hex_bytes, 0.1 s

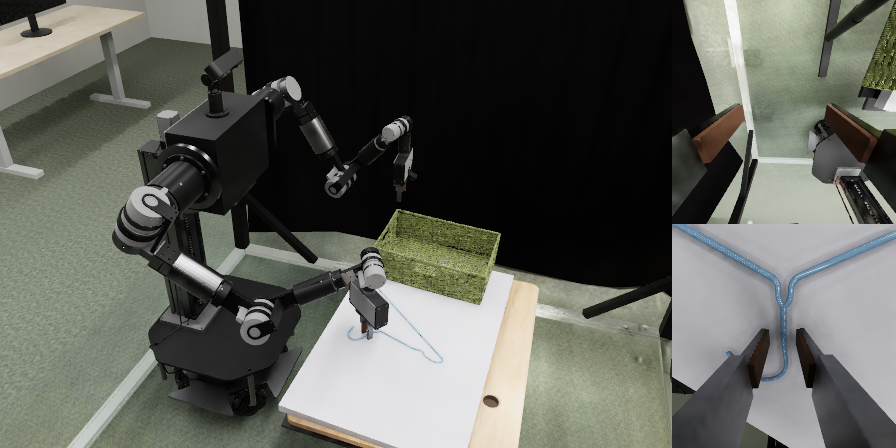R 94 1293 1303, 0 100 0, 52 0 -86, 24. L 253 1193 1956, 2 100 1, -32 1 -95, 74. Base. Camera 1326, 0 56 83, 100 0 0

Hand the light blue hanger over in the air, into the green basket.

7F77FB7F3800800800AC5800800800800800800000800800800
